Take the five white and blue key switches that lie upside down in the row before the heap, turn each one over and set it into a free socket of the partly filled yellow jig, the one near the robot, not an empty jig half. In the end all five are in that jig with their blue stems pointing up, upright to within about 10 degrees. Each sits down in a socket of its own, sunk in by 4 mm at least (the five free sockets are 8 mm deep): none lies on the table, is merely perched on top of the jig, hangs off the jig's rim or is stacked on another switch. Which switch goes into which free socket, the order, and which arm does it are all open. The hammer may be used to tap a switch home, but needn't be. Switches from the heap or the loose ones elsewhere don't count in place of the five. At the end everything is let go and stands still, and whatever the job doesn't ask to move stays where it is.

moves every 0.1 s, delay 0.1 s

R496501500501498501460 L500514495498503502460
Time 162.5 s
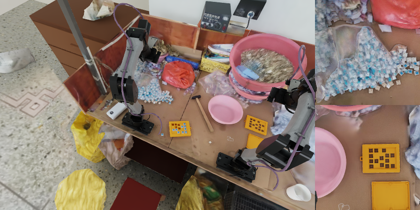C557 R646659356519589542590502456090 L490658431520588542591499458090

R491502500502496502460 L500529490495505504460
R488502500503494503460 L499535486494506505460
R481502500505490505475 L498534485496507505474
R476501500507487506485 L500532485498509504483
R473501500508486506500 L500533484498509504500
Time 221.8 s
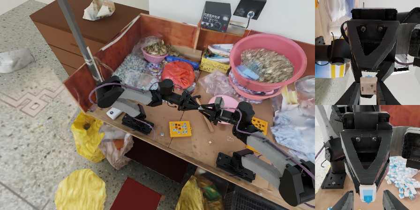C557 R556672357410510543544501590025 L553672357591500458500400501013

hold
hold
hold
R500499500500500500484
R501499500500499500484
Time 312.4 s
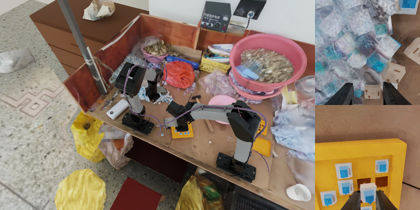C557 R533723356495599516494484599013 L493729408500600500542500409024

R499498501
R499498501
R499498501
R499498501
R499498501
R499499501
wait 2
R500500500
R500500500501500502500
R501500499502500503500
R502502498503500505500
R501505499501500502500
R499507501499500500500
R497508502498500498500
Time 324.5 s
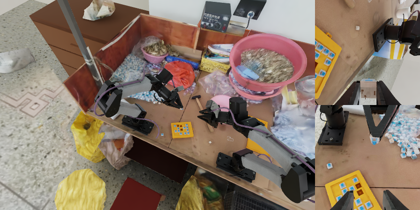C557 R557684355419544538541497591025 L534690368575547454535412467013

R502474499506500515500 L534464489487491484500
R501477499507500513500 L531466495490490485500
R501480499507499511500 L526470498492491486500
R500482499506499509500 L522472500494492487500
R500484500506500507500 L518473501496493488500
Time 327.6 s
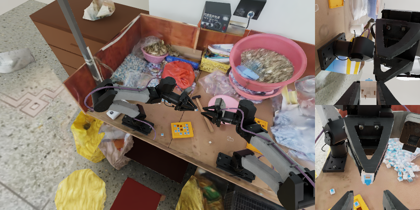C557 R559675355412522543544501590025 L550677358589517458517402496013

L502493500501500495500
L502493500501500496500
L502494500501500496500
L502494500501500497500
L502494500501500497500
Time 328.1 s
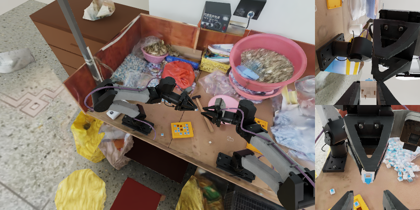C557 R559675355412522543544501590025 L550677359590516458516401496013

R496496502501500504500 L504490499499500493500
R491492504503500508500 L507487498497500489500
R489489506504500510500 L508484497496500487500
R489486507505500511500 L508481497496499485500
R493486507505501508500 L506478499498499486500
R496488506504502506500 L504479500500499488500
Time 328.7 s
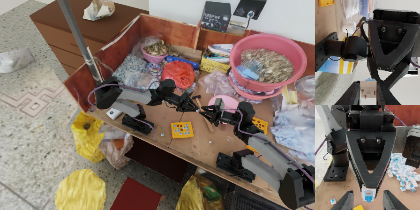C557 R557674356410514542543501590025 L552677357590509457510401501013

R498491504503502503500 L503482501500499491500
R499493503502502502500 L502487501501499494500
R499497503 L501491501500499495500
R499499502 L501492501500499496500
R499499502 L501492501501499496500
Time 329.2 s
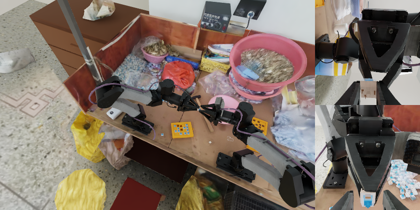C557 R556672357410509542543500590025 L553674357590504457505400501013

R499500502 L501493501501499496500
R500500502 L501493501501499496500
R500500503 L501493501501499496500
R500500503 L501493501501499496500
R500500503 L501493501501499497500
R500500503 L501495500
R500500503 L501496500
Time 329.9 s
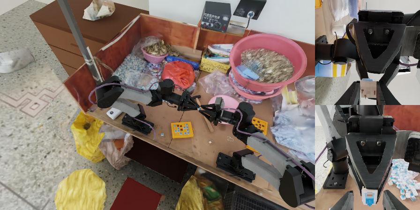C557 R556671356410509542542500591025 L553673357591502458503400501013

R500500502 L501496500
L500497500
L500497500
L500496500
L500496500
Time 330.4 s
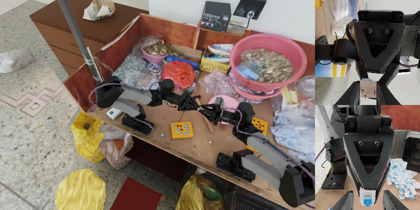C557 R556671357410509543544501590025 L553673357591502458503400501013

L500496500
L500497500
L500497500
L500497500
L500497500
L500496500
R499502500 L500497500
R499505499 L500497500
R499505499 L500497500
R500504500 L500497500
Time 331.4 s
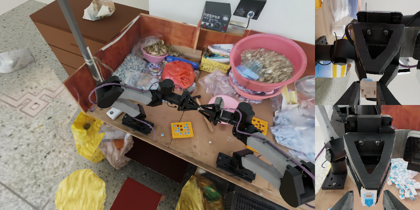C557 R556672357410509543544501590025 L553673357591502458503400501013

L500497500
L500497500
L500497500
L500498500
L500498500
R500502500 L500498500
hold
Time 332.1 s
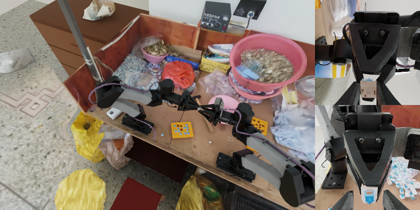C557 R556672357410509544544501590025 L553673357591502458502400501013

hold
hold
hold
R500500500500500500484
R500500500500500500484
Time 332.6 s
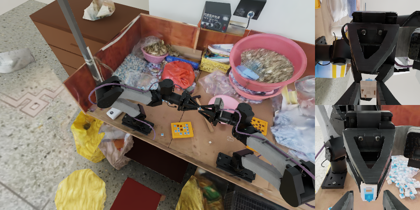C557 R556673357411509544544501590021 L553672357591501458502400501013

R500499500500500500492
hold
hold
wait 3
L501500500500500499514
L501500500500500500512
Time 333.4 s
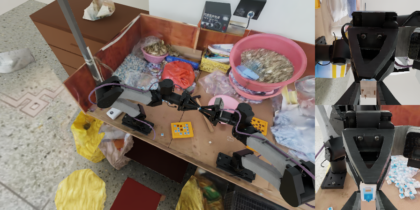C557 R556673357411509544544501590013 L553672357591501458502400501015

L501500500500500500507
hold
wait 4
R502500500 L496501502
R503499499 L492501504
R498509500499498492500 L486502506503502503500
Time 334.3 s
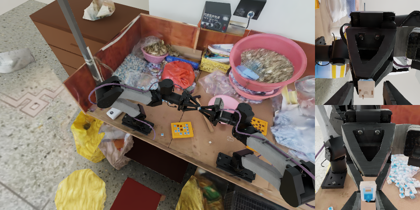C557 R556673357411509544544501590012 L553672357591501458501400500024

R493520500498495484500 L482505507506505506500
R489529502497494478500 L475510510512509510500
R488535502497494474500 L471513510516513514500
R489541502497494472500 L466521510518516516500
R491543502497494471500 L462529506518519519500
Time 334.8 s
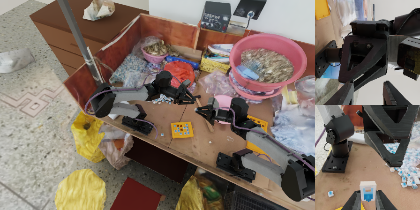C557 R552678357412527538538496592012 L547669366590511458506401486024

R492539502499494471500 L459538505516521520500
R493539502499494471500 L455540504515521521500
R493538502499494471500 L452540506515521520500
R494538502499494471500 L448537506517522518500
R495537503499494471500 L448533507518523517500
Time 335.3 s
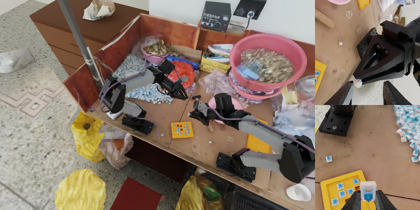C557 R546691358423557528527489596012 L538678376578540453523411462024

R496537503499494471500 L449534509519523517500
R500527502499496479500 L459524499512519513500
R500526501499496479500 L462523497511517512500
R499527501499495478500 L464522503511516513500
R497522502499495482500 L472518505508511511500
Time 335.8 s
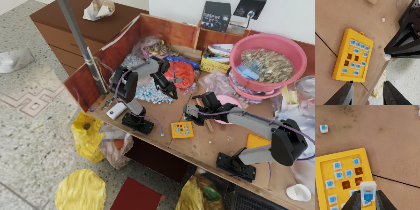C557 R542702359441578522517485598012 L526689384561564453527428436024

R497525502498495480500 L472521508508512512500
R499527501498495478500 L470524509510512513500
R498522500498496482500 L475519506506509511500
R499526499498495480500 L474522508508510512500
R501528499497495478500 L473525512511511513500
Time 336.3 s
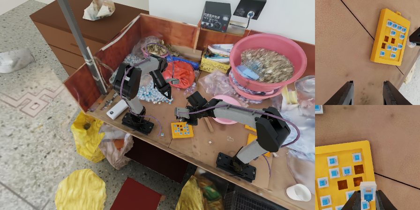C557 R538710360459589517507485599012 L518697390546579459527444422024

R499523500498496482500 L477521509508509511500
R501523499497496482500 L475525510509509512500
R504522498497496481500 L473529510510510513500
R502521499497496482500 L470535511512512516500
R502521498497495483500 L469537511512512517500
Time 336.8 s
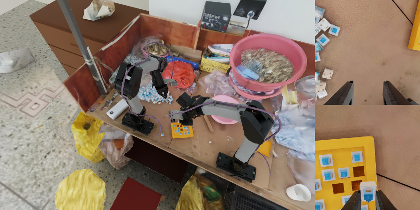C557 R535717362476596514500485599012 L512705398532590472523464410024

R507516495497497487500 L476528506508510513500
R508512496497497490500 L477526504508509512500
R508509496498498492500 L479524502508509512500
R506509496498498493500 L479525500507509512500
R505509496497498494500 L482521498506508511500
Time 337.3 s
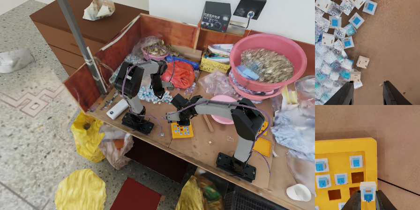C557 R534720362485598513497486599012 L505715405517598486517484403024

R505508495497498495500 L483518498505507510500
R505508496497498495500 L485516495504506509500
R505507496497498496500 L486513494503505507500
R504507496497498496500 L487512492502505507500
R505507496497498496500 L487511492502505507500
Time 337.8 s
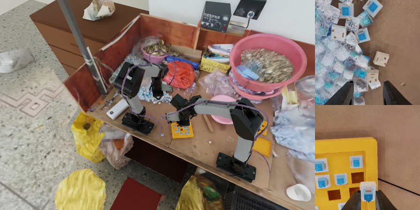C557 R534720362487598513496486599012 L503720407508600496512495401024

R505507496497498496500 L488509491501505506500
R505507495497498496500 L488508491500504505500
R505507495497498496500 L488507490500503505500
R505507496497498496500 L490506489498502504500
R504507496497498496500 L491505487497502504500
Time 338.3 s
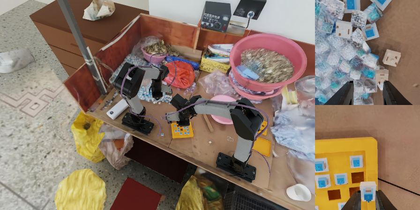C557 R534720362487598513496486599012 L501722409503600503508503400024

R504507496497498496500 L491504487496501503500
R504507496497498496500 L491504486495501503500
R505508495497498496500 L491504485495501503500
R505508495497498496500 L491504485495501503500
R505507496498499497500 L491504485495501503500
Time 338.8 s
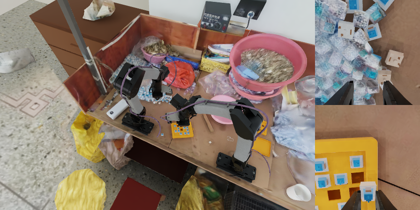C557 R534721362487598512495487599012 L501722409503600505507504400024

R504505496498499497500 L491504485495501503500
R504505496498499497500 L491504485495501503500
R504505496498499497500 L491504484494501503500
R503505497498499498500 L492503486495501503500
R503505497498499498500 L494501489496501502500
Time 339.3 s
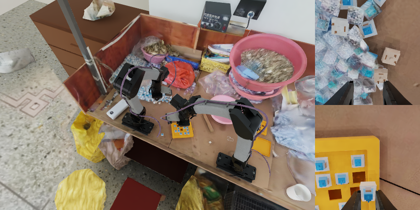C557 R534721362488599512495487599012 L500723408502600503507503400024

R503504497 L495501491496501502500
R503503497 L495501492496501502500
R503503497 L495501492496500502500
R503503498 L495501492496500502500
R502503498 L495501492497500501500
R502503498 L495501492497500501500
R502503498 L495501492497500501500
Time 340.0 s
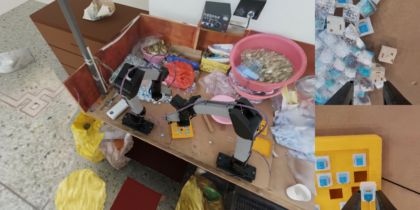C557 R535721361489599511495488599012 L500723407501600503506503400024

R502503498 L496501493497500501500
R502503498 L496501493496500502500
R502503498 L496501493497500501500
R502502499 L496501494497500501500
R502503498 L497501495497500501500
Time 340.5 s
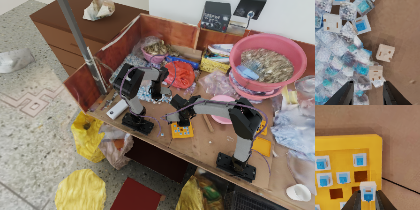C557 R535721361489599511495488599012 L500723407501600503506502400024

R502503498 L497501495497500501500
R501504498498499498500 L497504495497501501500
R501506498497499497500 L497507495497501501500
R501507498497499497500 L497510495497501501500
R500506498496499496500 L498512496497501501500
R499505498496499496500 L499512497498502501500
R498505498497499496500 L500510498
R500505496497500497500 L500507498
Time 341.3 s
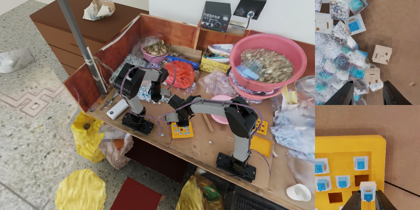C557 R534724361493599508494492599012 L499725406501600502504502400024

R502503496498500498500 L500505498
R502502497 L499505497
R501501498 L499505497
L499505496
L499504496
L498504496
L498504496
L498504496
L498504496
L498504497
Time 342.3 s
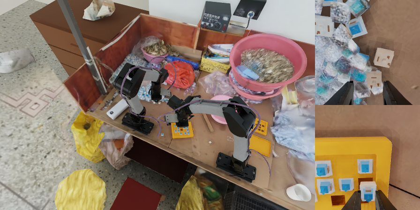C557 R534725361494600506493493600012 L499726406501600502504502400024

L498504497
L499503497
L499502498
L499502498
L499502498
L499501498
L500501498
L500501499
hold
L500501499
L500501499
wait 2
